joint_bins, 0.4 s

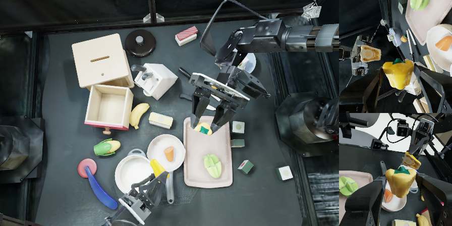R joints -34 4 34 76 84 -158, -12 -103 208, -84 46 -27, 30 82 48, 43. L joints -40 23 20 84 70 -25, -114 8 155, 60 -74 -29, 1 37 -93, 46. Camera -97 -12 714, 24 -3 -97, -9 -100 1

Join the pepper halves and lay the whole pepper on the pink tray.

128 127 129 128 127 127 0 143 162 94 155 163 98 3
